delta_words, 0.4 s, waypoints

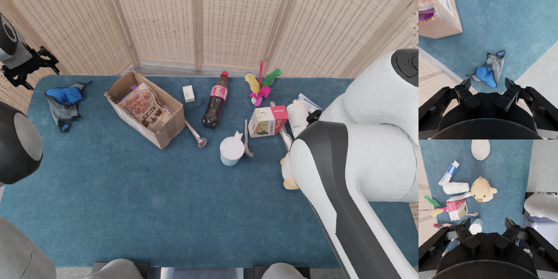R 242 546 175, 1 100 2, -1 2 -100, 85. L -538 690 476, 0 100 -1, -75 -1 -66, 85. Camera 871, 1 93 36, 100 -1 0

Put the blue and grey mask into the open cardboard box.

L left 16 down 153 away 11 cw 6 tipright 1
